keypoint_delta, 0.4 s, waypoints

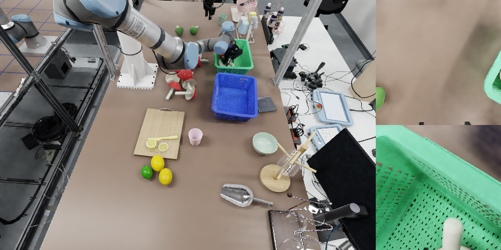R 311 940 1213, 22 96 14, -82 27 -51, 53. L 160 774 1546, 0 100 0, 44 0 -90, 52. Camera 1011, 1 82 58, 100 -1 0

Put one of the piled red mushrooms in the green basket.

R494473497496501496504498500 L500500500502500496498500504
